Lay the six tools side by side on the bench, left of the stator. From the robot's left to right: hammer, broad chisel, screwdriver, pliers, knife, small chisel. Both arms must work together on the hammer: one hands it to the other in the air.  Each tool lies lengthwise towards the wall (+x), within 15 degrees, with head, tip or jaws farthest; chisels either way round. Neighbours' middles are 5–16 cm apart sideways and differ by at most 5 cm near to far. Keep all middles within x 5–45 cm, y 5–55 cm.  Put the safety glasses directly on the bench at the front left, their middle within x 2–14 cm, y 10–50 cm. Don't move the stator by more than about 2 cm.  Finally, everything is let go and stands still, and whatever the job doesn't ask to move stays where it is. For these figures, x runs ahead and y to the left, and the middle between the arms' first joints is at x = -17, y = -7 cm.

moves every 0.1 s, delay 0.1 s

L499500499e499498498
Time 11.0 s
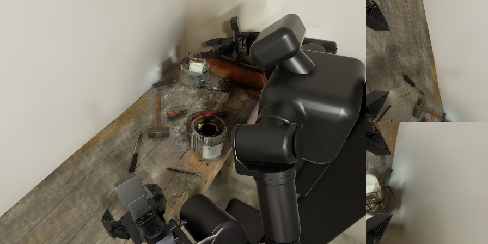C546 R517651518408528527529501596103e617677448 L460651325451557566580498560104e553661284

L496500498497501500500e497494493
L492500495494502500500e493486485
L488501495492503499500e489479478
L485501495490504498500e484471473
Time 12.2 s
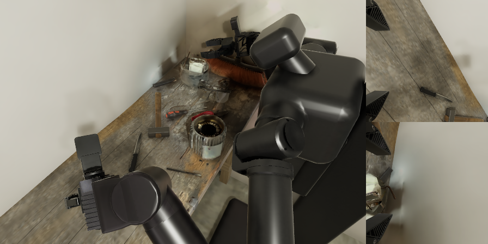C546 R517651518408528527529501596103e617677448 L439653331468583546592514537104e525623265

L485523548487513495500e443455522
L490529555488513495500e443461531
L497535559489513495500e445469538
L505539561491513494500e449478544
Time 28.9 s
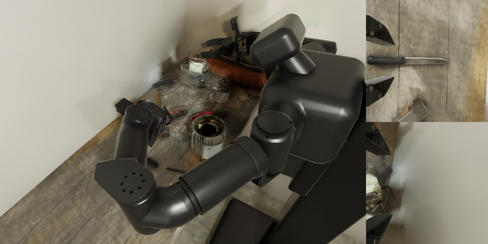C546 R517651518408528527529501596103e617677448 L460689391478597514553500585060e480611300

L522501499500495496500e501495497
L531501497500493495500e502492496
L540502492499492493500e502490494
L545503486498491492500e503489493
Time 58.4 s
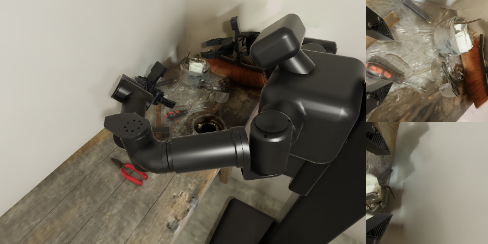C546 R517651518408528527529501596103e617677448 L484683459543572554567513427076e474618342

L516516492491518510500e504499523
L511514492492514509500e504499519
L508511493493511506500e503499516
L504509494494508505500e503499512
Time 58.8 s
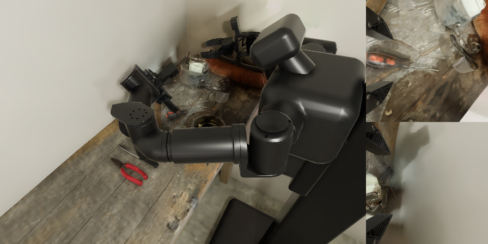C546 R517651518408528527529501596103e617677448 L489688455544584533547511412076e475618350

L502506497497505503500e502499508
L502503499e501500503
L500502498
L500502499
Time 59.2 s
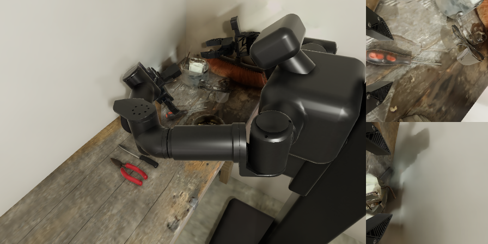C546 R517651518408528527529501596103e617677448 L490690455543586528541509409076e476617353

L500502499
L500502499
L501502499
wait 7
L501503504500500500481
L502507508500500500481
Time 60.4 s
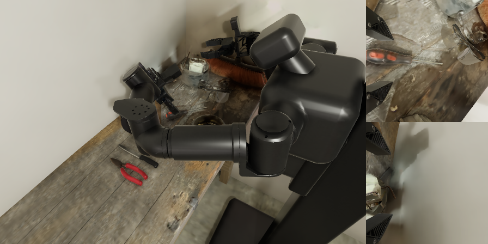C546 R517651518408528527529501596103e617677448 L490691454543586528541509409075e476618353

L503511508500501500485
L503513507500501500495
L503514505
L504514503
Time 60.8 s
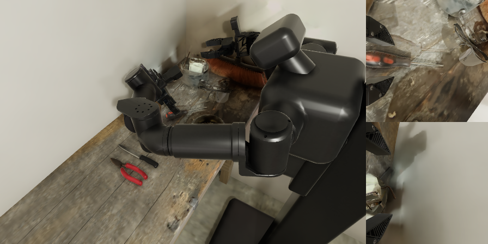C546 R517651518408528527529501596103e617677448 L491695457543586527540509409058e477620357

L504514502
L503514502
L502509502
L501507501
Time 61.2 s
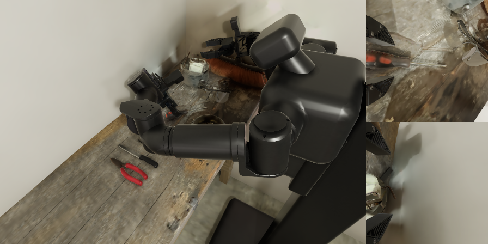C546 R517651518408528527529501596103e617677448 L492700458543586527540509409058e478622358

L501507502
L501508502
L502508502
L500504501500499500460
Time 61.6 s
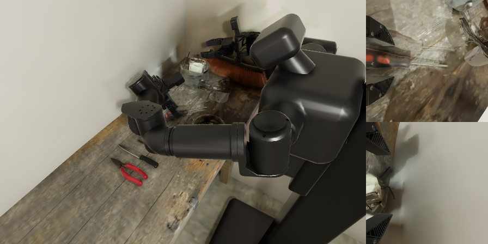C546 R517651518408528527529501596103e617677448 L493703459543586527540509409058e479624359

L500501500500500500460
L499500500500500500460
L499500500500500500468
L499499501500500500468
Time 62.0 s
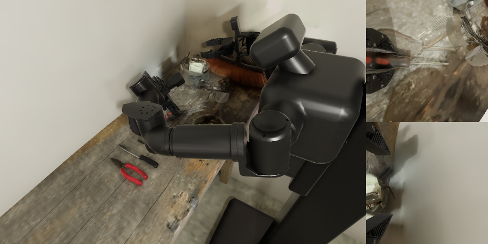C546 R517651518408528527529501596103e617677448 L493704458543586527540508409033e479624359

L499499501500500500468
L499494501
L499488501
L499483501
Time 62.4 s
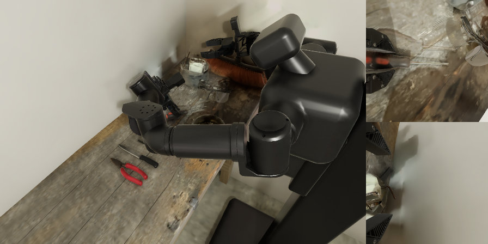C546 R517651518408528527529501596103e617677448 L493703458543586526540508409033e479624359

L498481501
L498481501
L498481501
L498487502
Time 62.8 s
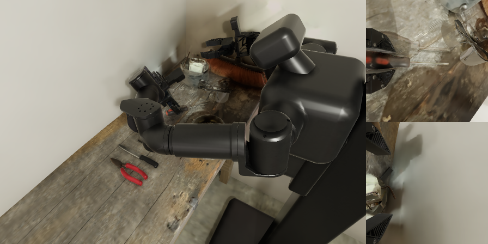C546 R517651518408528527529501596103e617677448 L494697458543586526540508408033e478621359

L498493502
L499497501
L499497501
L499497501
L499497501
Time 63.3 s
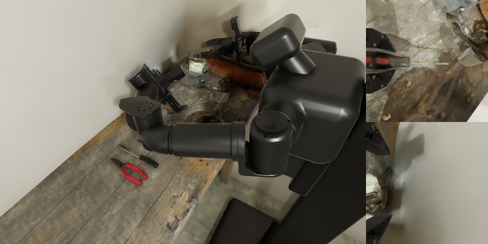C546 R517651518408528527529501596103e617677448 L493695458543586526540508409033e478620358

hold
hold
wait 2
L499500500501499500490e499500497
L496498500502496499490e498500493
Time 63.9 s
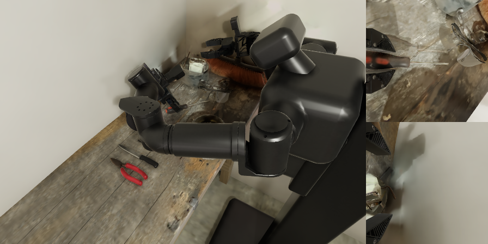C546 R517651518408528527529501596103e617677448 L493695459543586527540509409033e478620358

L491496500503493497490e496499488
L485494500505489496490e494498482
L479493499507485495490e493498475
L474492496507482494490e492497469
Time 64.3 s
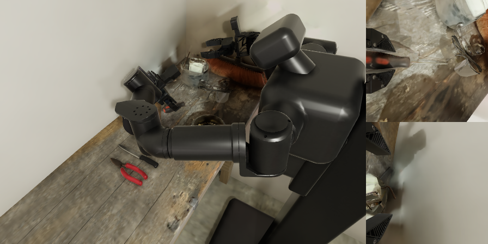C546 R517651518408528527529501596103e617677448 L489692460543582538551512415033e476619352

L467491492507479494490e493497464
L461489488508476494490e494496459
L455488482508474494490e496495454
L450489475507471494490e498494452
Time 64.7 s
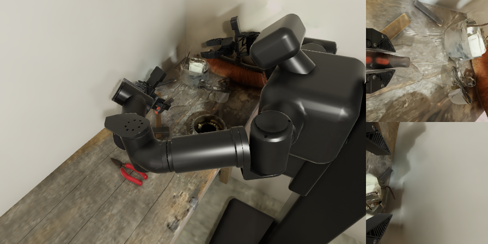C546 R517651518408528527529501596103e617677448 L476687458535572560577515437033e474618338

L446491467506469493490e501494449
L445494458504468494490e505493448
L445497449502467494490e509493447
L449499442501467494490e513493447
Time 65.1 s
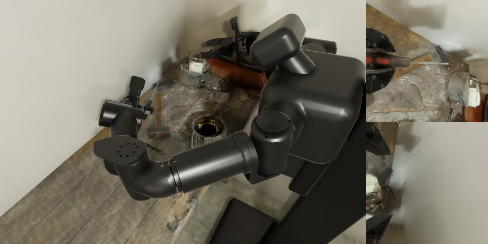C546 R517651518408528527529501596103e617677448 L454683444510564576597510479033e475615318

L453502433499466494490e517493447
L461506426497467494490e521492448
L469508422496468494490e524492451
L478510419494470494490e527493454
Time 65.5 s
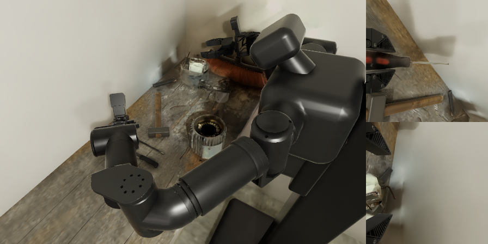C546 R517651518408528527529501596103e617677448 L437684418479566572596501527033e482612298

L488511418493472493490e530493457
L497510421493474493490e531493461
L505510425492476493490e531494465
L512510431492479494490e531495470
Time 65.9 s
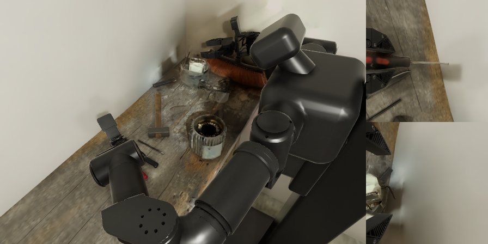C546 R517651518408528527529501596103e617677448 L433688386461575553578497563033e494610282

L517509438492482494490e529495474
L520510445493485494490e527496478
L519506455494488495490e524497483
L517504464495490496490e519498487
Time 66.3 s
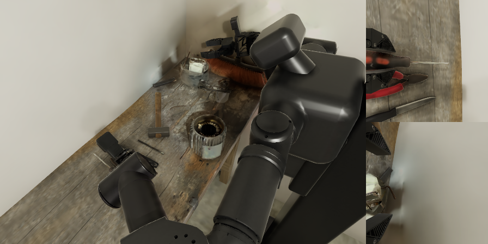C546 R517651518408528527529501596103e617677448 L440691362457583534560498580033e505608272

L512502475496493497490e514498491
L509502485497496498490e508499495
L504501494e503500498
L501501499
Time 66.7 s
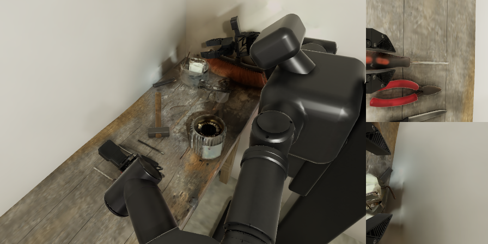C546 R517651518408528527529501596103e617677448 L444692354457586526553500585033e510607269

L501502499
L501501499
hold
hold
L501502499
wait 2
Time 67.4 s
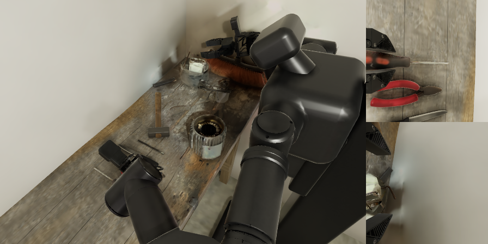C546 R517651518408528527529501596103e617677448 L444692353457587526553500585033e510607269

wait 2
L500505500
L500510500
L501514500
L501515500
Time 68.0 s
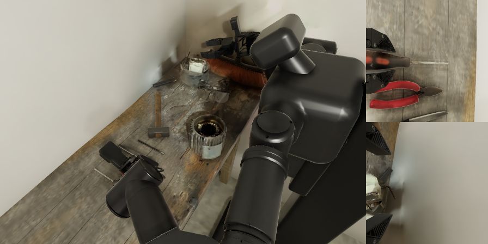C546 R517651518408528527529501596103e617677448 L444694353457586526553501585033e509607269

L501513500
L502512500
L501509500
L501509500
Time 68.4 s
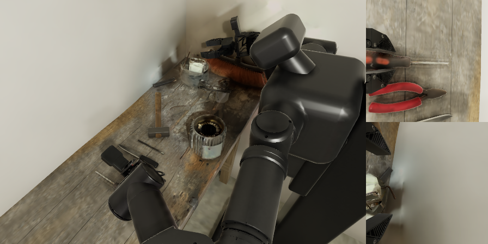C546 R517651518408528527529501596103e617677448 L444699353457586526553501585033e508608270

L500505500500500499520
L500503500500500499520
L500501500500500500518
L500500500500500500507
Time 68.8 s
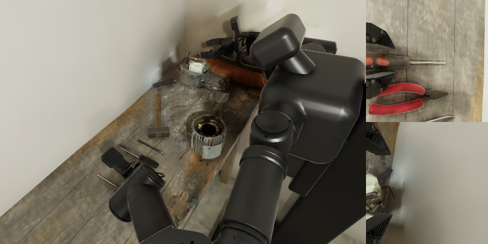C546 R517651518408528527529501596103e617677448 L444700353458587526553500585047e508608270

hold
hold
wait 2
L501495499
L502490499
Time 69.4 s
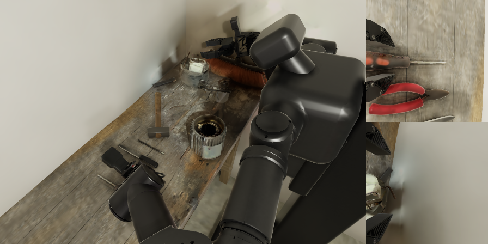C546 R517651518408528527529501596103e617677448 L445700353458587526553500585051e508608270

L501485499
L501484499
L501484499
L501484499
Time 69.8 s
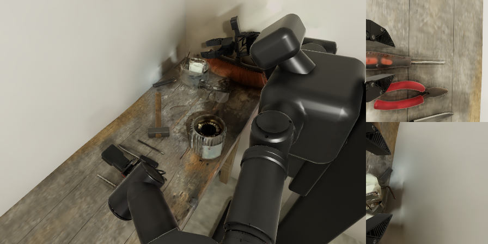C546 R517651518408528527529501596103e617677448 L446696353458587526553500585051e510607269

L501484499501500501509
L500484499501500501509
L501484498500500501507
L501484499
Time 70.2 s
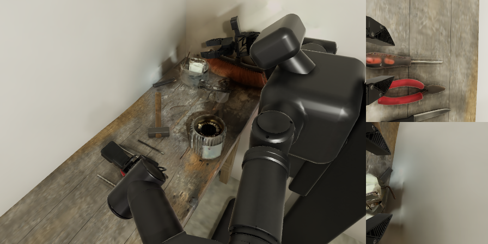C546 R517651518408528527529501596103e617677448 L447691352458587526553500585058e513607267

L500489500
L498495500
L499498500
L499498500
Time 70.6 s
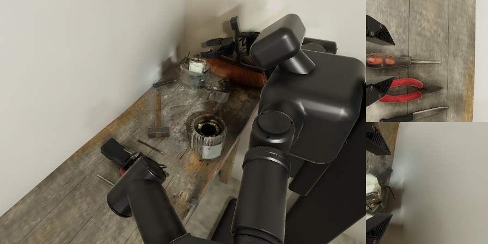C546 R517651518408528527529501596103e617677448 L448688351458587526553500585059e514606267

L499498500
L499498501
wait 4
R497500499500499500500e499500501
R488500495500496501500e495500503
R475499490500492502500e490500506
R463499484500488503500e485499509
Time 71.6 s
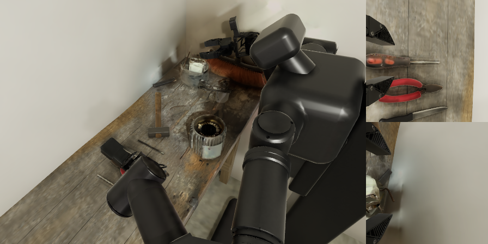C546 R514651517407528524525501597103e615677449 L447687351458587526553500585059e514606267

R453499478500484504500e480498512
R446499470500481504500e476497514
R441500463501479504500e473495516
R438501455502476504500e471493518
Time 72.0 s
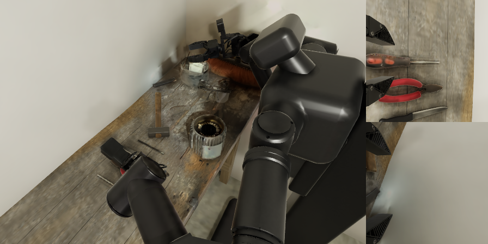C546 R495651506403522501502502600103e607676453 L447687351458587526553500585059e514606267

R439504448503474502500e468490519
R443507443504473501500e466488520
R449510439506472500500e466486520
R457517438507472499500e467483520
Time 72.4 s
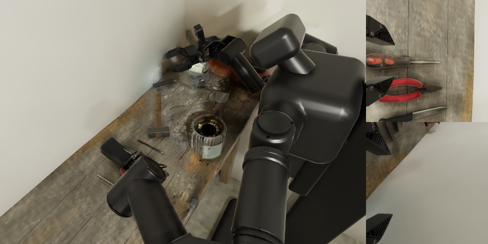C546 R472654484408520466465497594103e595672460 L447687352458587526553500585059e514606267

R466522441508472498500e468481519
R477528445509473496500e469480518
R486532453511474494500e470478517
R494535462512476494500e472477516
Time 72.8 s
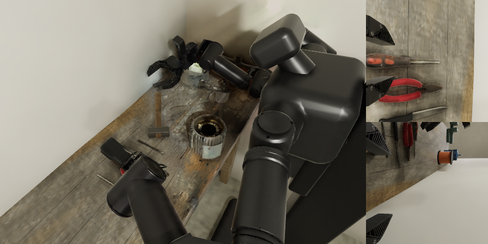C546 R461664460429529436431489571103e583665467 L447687352458587526553500585059e514606267

R501536473512478493500e475477515
R507537483512480492500e478478513
R511534492512483493500e481479512
R514531499511486493500e485481510
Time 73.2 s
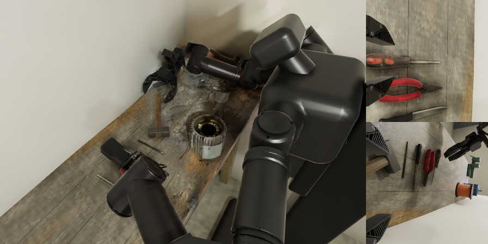C546 R463679449455546424411487544103e574657472 L447687352458587526553500585059e514606267

R515527505509488493500e487483508
R513521507508491494500e489485506
R509514508506494496500e492489505
R506508505504496498500e495493503
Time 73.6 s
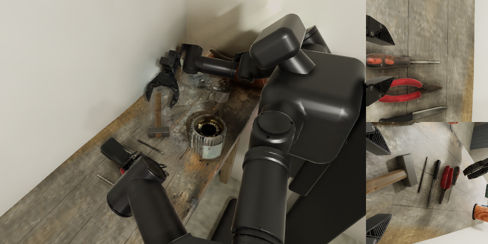C546 R469689450471558424405490529103e569651475 L447687352458587526553500585059e514606267

R502503503e497496501
hold
hold
hold
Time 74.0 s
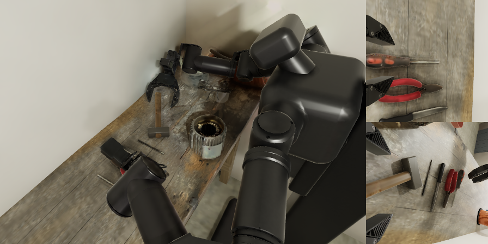C546 R470690451474561425404491526103e568649476 L447687352458587526553500585059e514606267

hold
R500505502500500500477
R499510504500499500477
R498513501500499499480
R497512498500500499491
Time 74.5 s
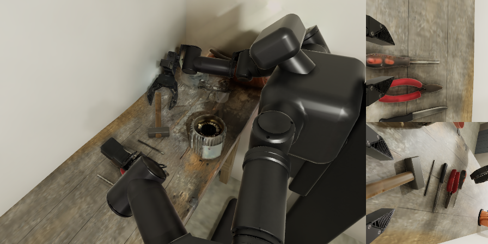C546 R469693452474561425404491525085e567649475 L447687352458587526553500585059e514606267

R497511496e497495501
R497512495e497495502
R499513497
R499512496
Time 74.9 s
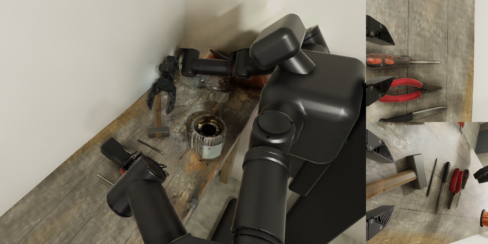C546 R468698451475561425404491525080e565647475 L447687352458587526553500585059e514606267

R498509495
R498508496
R498507496
R498506496
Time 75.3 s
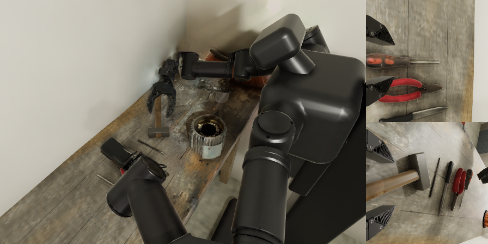C546 R468702449475561425404491525080e563647473 L447687352458587526553500585059e514606267

R499503498500500501460
R499501499500500501460e500497503
R500500500500500500460e500497503
R501501502501500499460
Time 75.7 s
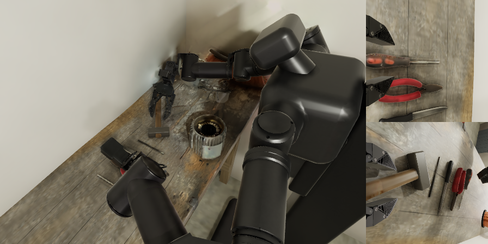C546 R468703448474560425404491525048e563647473 L447687352458587526553500585059e514606267

R500500501500500500460
R500501501500501500464
R500501500500501500468
R500501500500500500470
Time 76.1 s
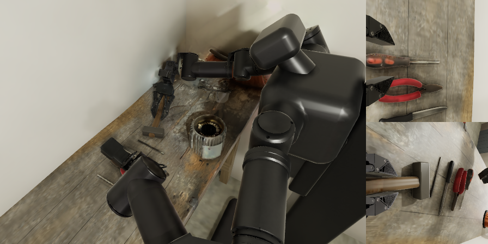C546 R468702449474561425404491525031e563647473 L447687352458587526553500585059e514606267

R500501500499500500471
R500501500500500499471
R501495500
R501489500
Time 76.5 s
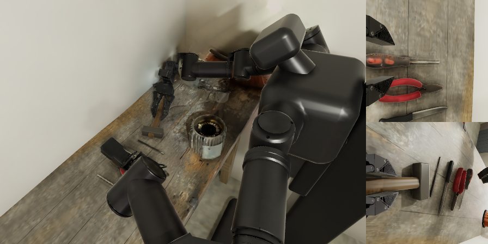C546 R468702449474561425404491526030e563647474 L447687352458587526553500585059e514606267

R500484500
R498480499
R498479499
R498479500
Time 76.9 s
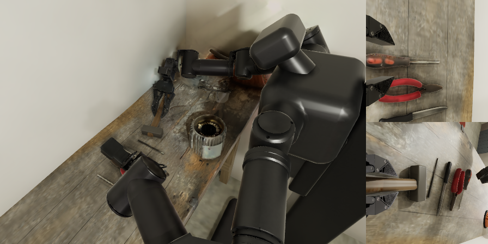C546 R468698449475562425404492526029e565647476 L447687352458587526553500585059e514606267

R498479500
R498478500e504492510
R497477500e504491511
R498478502
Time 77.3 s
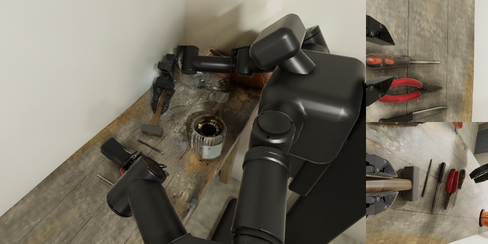C546 R469693449475561425404493526029e567646478 L447687352458587526553500585059e514606267

R497483499
R497489499
R497492499
R497492499
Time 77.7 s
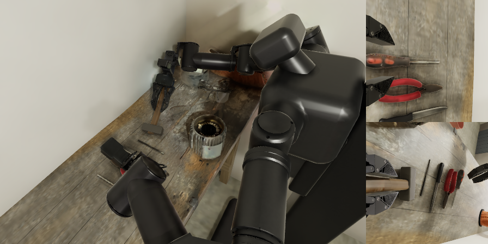C546 R468690449475562425404493526029e568644480 L447687352458587526553500585059e514606267

R497492499
R497492499
R498493499
R498495499
R499497499
R499498500
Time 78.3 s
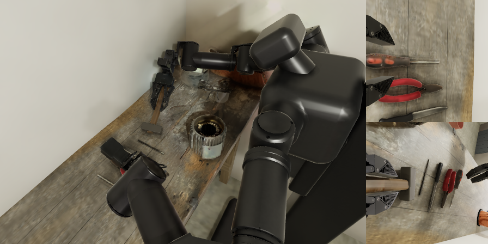C546 R468689449475561425404492525029e568644480 L447687352458587526553500585059e514606267

hold
hold
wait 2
L497499502501501500500e499500501
L489495507501504502500e494499503
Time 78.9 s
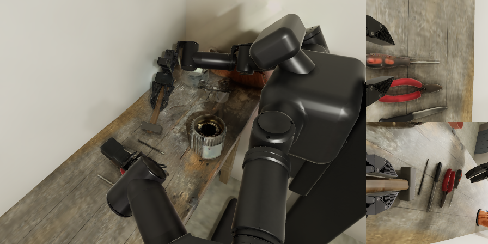C546 R468688449475561425404491525029e568644480 L447687352458587527553500585059e513606267

L479488512501508504500e487498507
L472483519502512504500e481498511
L467479524502514504500e476499515
L464474528502514504500e472499519
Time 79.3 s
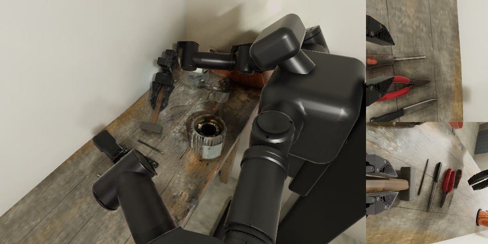C546 R468688449475561425404491525029e568644480 L439682358458584535564501577059e508606270

L465470532503515503500e470500523
L468468533503515501500e470500525
L473466532504513499500e471502527
L477465531505511497500e473503527
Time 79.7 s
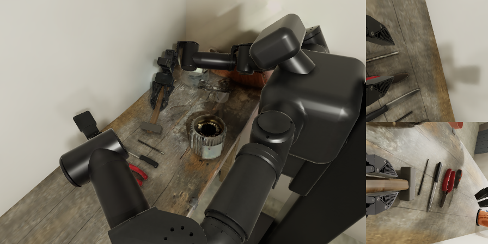C546 R468688449475561425404491525029e568644480 L426670370465581547579499561059e497606278

L485472527505509494500e476505527
L491476525506507492500e479506526
L495478522507506492500e483506523
L498484517506504493500e487505519
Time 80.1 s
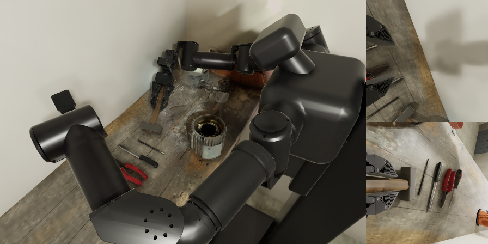C546 R468688449475561425404491525029e568644480 L420657381478579557586488550059e488607288

L500489512504502494500e490504515
L501494507502502495500e494503510
L501498503e497501505
L500501500
